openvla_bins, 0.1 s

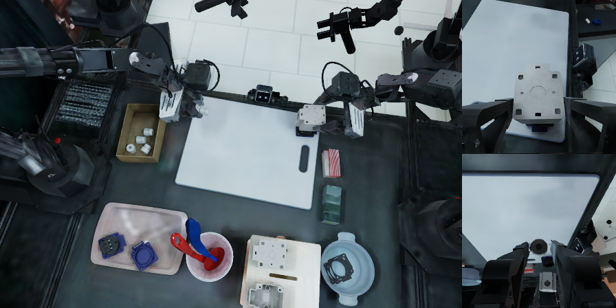R -80 -112 746, 53 33 78, 16 -94 29, 21. L 217 -94 747, -72 15 68, 6 -96 27, 53. Camera 769, 0 -35 -94

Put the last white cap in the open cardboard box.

107 127 126 133 120 128 16 129 139 119 123 134 127 165
